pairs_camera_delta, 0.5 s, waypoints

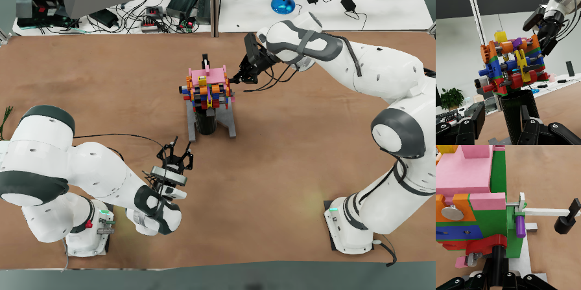R 77 -260 1090, -67 38 64, -12 -91 41, 17. L -133 -13 1047, 34 -91 22, 92 38 12, 44. Camera 1172, 0 -39 -92

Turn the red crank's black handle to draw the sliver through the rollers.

R: position x=+6 y=+31 z=-40 rotation rx=+0.8 ry=+0.1 rz=+0.9 grip=-17 | L: position x=+0 y=+0 z=+0 grip=+1
